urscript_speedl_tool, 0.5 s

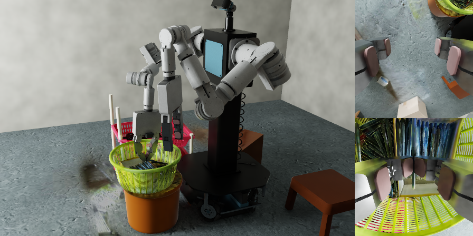R -178 862 1686, -9 99 -7, -86 -11 -51, 14. L -14 600 1335, 5 100 1, 40 -3 92, 102. Camera 1273, 0 34 94, 100 0 0

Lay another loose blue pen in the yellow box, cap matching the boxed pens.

speedl(in_tool([-0.004, 0.086, 0.043, -0.12, -0.02, -0.03]), a=5) # right
rq_move(222) # right
speedl(in_tool([0.000, 0.000, 0.000, 0.00, 0.00, 0.00]), a=5) # left
rq_move(0) # left
